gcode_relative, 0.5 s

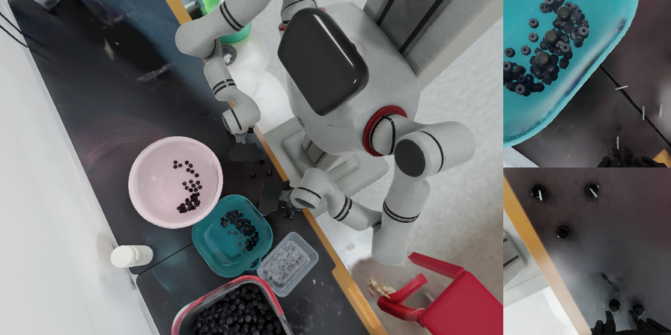R 186 -138 36, -11 -23 -97, 91 -41 0, 22. L 179 166 25, 3 -3 -100, -66 -75 0, 8. Camera 346 219 1046, -13 -22 -97, -86 50 0

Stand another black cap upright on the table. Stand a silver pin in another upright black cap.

T1 G91 G1 X-0.2 Y5.0 Z-15.9 A-0.5 B0.2 C0.2 S21.2
T2 G91 G1 X14.5 Y-11.6 Z-11.3 A0.1 B0.1 C0.2 S6.0
